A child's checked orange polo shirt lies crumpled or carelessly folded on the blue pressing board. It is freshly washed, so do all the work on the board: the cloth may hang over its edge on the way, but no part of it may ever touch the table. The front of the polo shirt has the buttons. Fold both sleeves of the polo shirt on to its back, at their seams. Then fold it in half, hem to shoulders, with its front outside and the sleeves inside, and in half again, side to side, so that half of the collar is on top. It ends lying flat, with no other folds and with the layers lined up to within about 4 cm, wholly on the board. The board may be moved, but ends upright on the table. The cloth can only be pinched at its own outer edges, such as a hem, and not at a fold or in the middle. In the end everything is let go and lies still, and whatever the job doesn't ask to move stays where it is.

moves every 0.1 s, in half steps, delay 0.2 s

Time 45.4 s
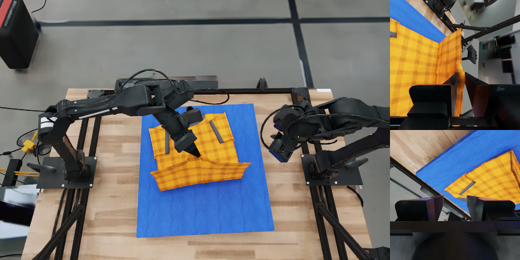C564 R561688337463585536442509419036 L502687318560556443516422440012

L488502566478500495490
L488512560483500496490
L487524561485500495490
L488526557486500496490
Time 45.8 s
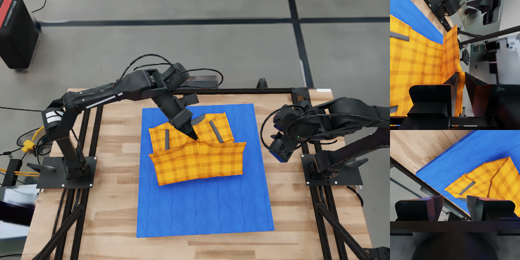C564 R561688337463585536442509419036 L500688331562545436514413452012

L489532554492500497490
L489538552496500498490
L489540549
L489540549
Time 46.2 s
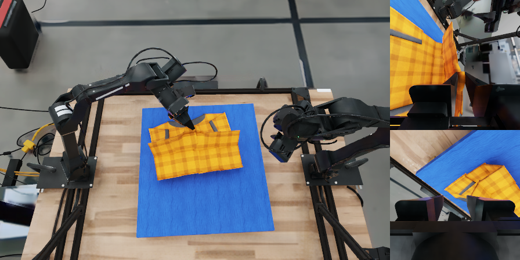C564 R561688337463585536442509419036 L498694342563539433513409460012

L488544550
L488542547502498499490
L489546549507498499490
L491546547511498501490
